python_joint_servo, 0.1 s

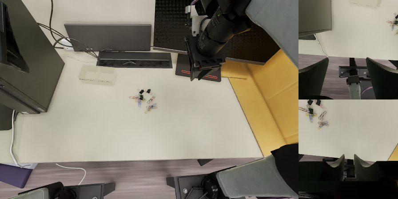R joints 9 97 101 -80 1 2, 313 -183 222, 25 2 -97, 11 -99 1, 22. L joints 11 84 111 -88 4 9, 270 274 323, 49 2 -87, 2 -100 -1, 87. Camera 57 -5 544, 48 -8 -87, -7 -100 5
right.servo_j([0.155, 1.691, 1.758, -1.392, 0.017, 0.041])
right.gripper.move(0.022)
left.servo_j([0.192, 1.471, 1.934, -1.529, 0.075, 0.154])
left.gripper.move(0.087)

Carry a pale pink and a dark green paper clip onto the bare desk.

right.servo_j([0.234, 1.809, 1.767, -1.361, 0.033, 0.118])
